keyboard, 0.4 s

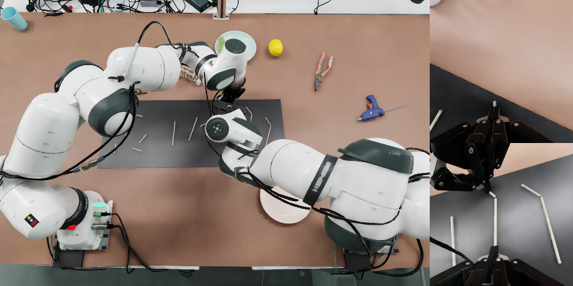R 50 1001 453, 13 90 42, 95 0 -30, 3. L 68 1002 575, 0 100 0, 88 0 47, 3. Camera 1017, 0 93 36, 100 0 0

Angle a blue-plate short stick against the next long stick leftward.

R> x3 L> d1 w1 z12
